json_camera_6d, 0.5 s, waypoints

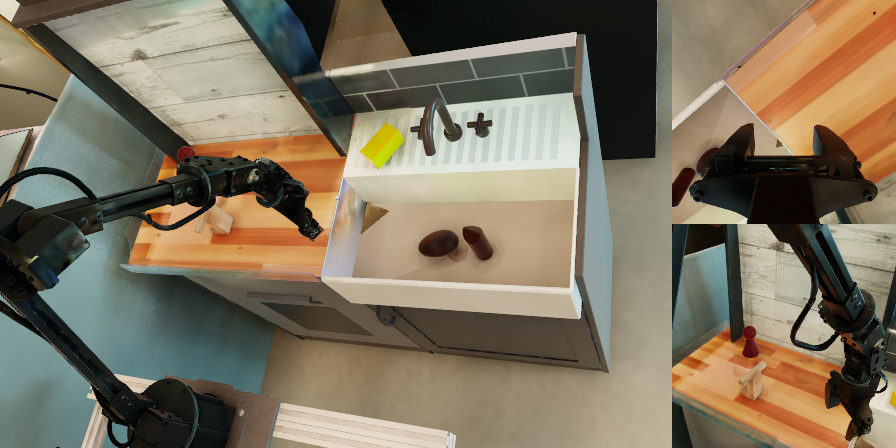R -47 -8 836, 41 32 86, -62 -60 51, 55. Camera 792, -43 -41 -80
{"arm": {"position": [-0.047, -0.008, 0.836], "rotation": [-0.675, 0.736, 0.049, -0.615, -0.598, 0.513], "gripper": 0.055}}

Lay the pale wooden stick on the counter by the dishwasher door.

{"arm": {"position": [-0.225, -0.009, 0.881], "rotation": [-0.283, 0.910, -0.304, -0.854, -0.094, 0.512], "gripper": 0.032}}
